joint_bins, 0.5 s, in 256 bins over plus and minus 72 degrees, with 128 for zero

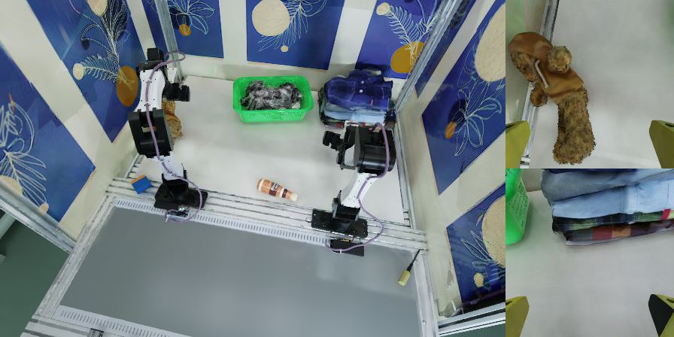R joints 2 88 21 41 -4 7, 381 -288 84, 89 8 -45, 2 -99 -13, 93. L joints 21 75 77 -61 5 11, 308 406 244, 50 10 -86, 17 -99 -2, 93. Camera -502 -85 981, 58 12 -81, 20 -98 0

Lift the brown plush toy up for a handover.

128 128 128 128 128 128 255 128 128 128 128 128 128 255
